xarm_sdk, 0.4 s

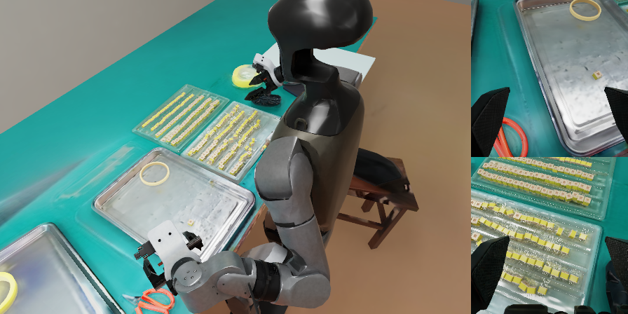R 294 -282 128, 74 30 -61, 35 -94 -3, 82. L 165 277 132, 76 -31 -58, -34 -94 5, 82. Camera -101 438 714, 35 -57 -74, -85 -53 0
right.set_servo_cartesian([294.0, -281.9, 127.5, -176.7, -52.5, 17.7])
right.set_gripper_position(850)
left.set_servo_cartesian([164.7, 277.0, 131.9, 175.3, -54.7, -16.3])
left.set_gripper_position(850)

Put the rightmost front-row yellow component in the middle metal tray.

right.set_servo_cartesian([287.7, -275.1, 120.9, -181.4, -49.2, 32.6])
right.set_gripper_position(309)
